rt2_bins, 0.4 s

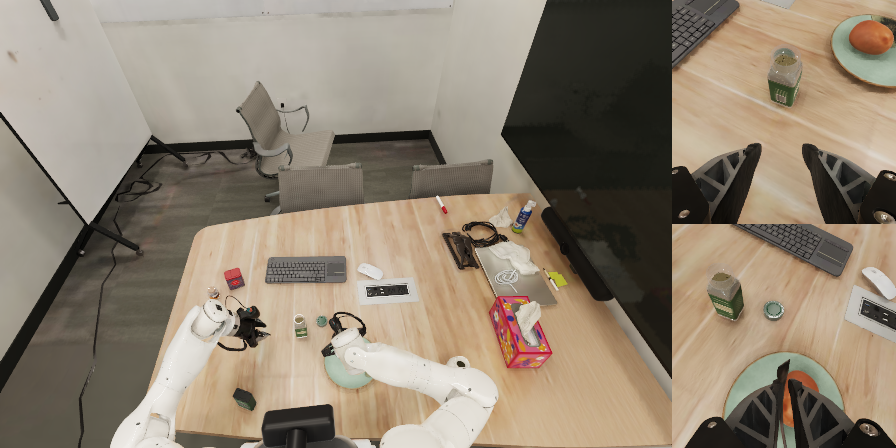R 410 -100 171, 57 10 -82, 36 -92 14, 6. L 487 157 133, 23 -53 -82, -92 -40 0, 35. Camera -122 -66 1248, 70 -4 -71, -9 -100 -3

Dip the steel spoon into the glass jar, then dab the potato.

0 124 140 100 54 189 109 255 128 128 128 128 128 128 150
